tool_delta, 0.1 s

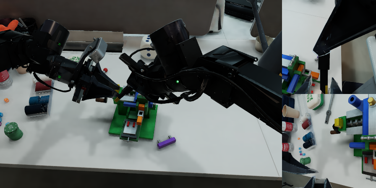R -19 367 370, -54 66 53, 72 69 -12, 14. L -67 384 369, 90 44 -7, 1 -18 -98, 24. Camera 616, 0 73 68, 100 0 0

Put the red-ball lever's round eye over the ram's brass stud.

R500500500500500500486 L490494472504498497515
